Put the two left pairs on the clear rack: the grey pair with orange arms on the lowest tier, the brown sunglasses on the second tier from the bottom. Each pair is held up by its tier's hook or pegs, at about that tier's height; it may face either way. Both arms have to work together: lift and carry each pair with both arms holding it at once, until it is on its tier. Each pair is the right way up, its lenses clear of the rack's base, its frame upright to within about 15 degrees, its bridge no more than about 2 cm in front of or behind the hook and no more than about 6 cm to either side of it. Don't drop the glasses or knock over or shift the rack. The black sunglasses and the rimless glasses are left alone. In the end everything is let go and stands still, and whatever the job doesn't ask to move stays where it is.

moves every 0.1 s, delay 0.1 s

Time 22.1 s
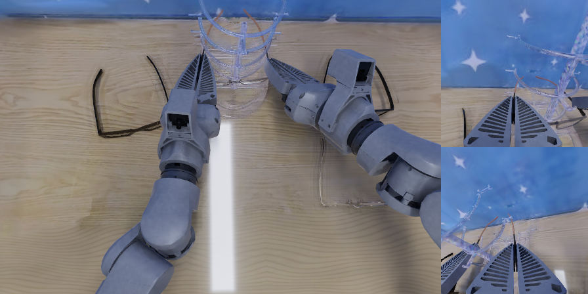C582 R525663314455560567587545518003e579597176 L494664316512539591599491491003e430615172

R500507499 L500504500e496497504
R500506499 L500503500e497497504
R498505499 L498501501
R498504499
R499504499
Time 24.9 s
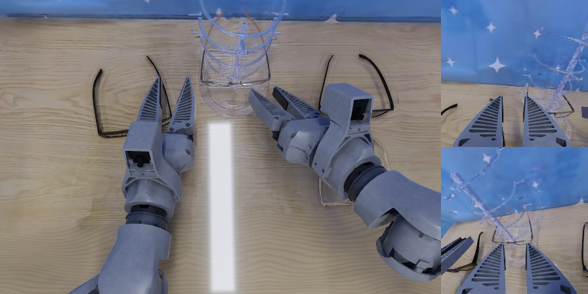C582 R521654296459564565590538519043e591594165 L481652300507542590599488497043e420625158

R486498496500499499500 L489504494498498500500
R485499497500500499500 L487505494498498500500
R483499497500499499500 L486504494498498500500
R482498497500499499500 L486505493497498500500
R485498498 L488504494
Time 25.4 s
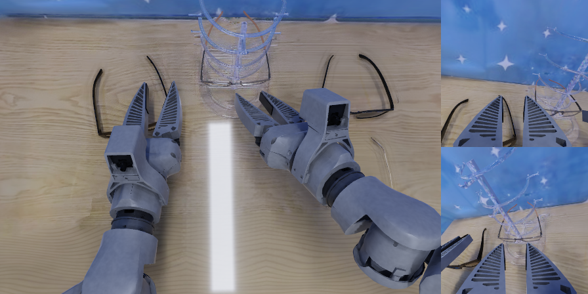C582 R514654293460566564591536520043e589595167 L475653298505544589599487501043e418626156

R484498498500499499500 L488504494498499500500
R484499499500499498500 L486505494498498500500e502504491
R483498500 L485506494498498500500e503505490
R483499499500499498500 L489505493498498500500
R486499499 L490504494
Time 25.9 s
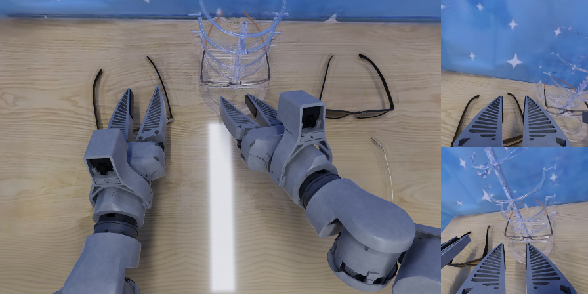C582 R508655292462567564592533521043e587596169 L468653296503547588599486505043e418628153

R485498500500499499500 L489504494498498500500
R485499501500499499500 L486505494498498500500
R484500501500499498500 L486506493498498500500
R485500501 L486506493497498500500
R487499501500500498500 L488506494
